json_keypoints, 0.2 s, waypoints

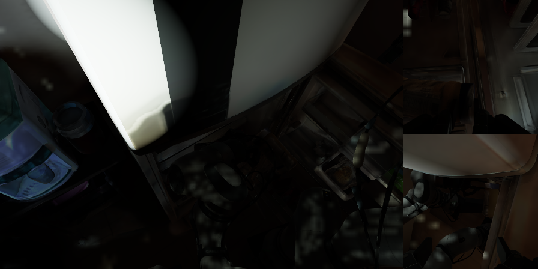R 276 -456 499, -14 64 -75, 42 -65 -63, 89. L 317 -224 189, 30 -80 -52, 95 29 11, 27. Camera 16 62 906, 46 -16 -87, -33 -95 0
{"right": {"points": [292.9, -533.3, 589.1, 253.4, -420.6, 533.2, 299.3, -491.5, 464.2]}, "left": {"points": [281.0, -128.1, 251.4, 339.5, -217.2, 191.6, 295.0, -230.8, 186.5]}}

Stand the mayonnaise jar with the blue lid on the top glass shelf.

{"right": {"points": [292.9, -533.1, 589.2, 253.4, -420.5, 533.2, 299.2, -491.6, 464.2]}, "left": {"points": [269.7, -105.3, 257.6, 329.8, -185.3, 190.7, 311.6, -192.7, 186.2]}}
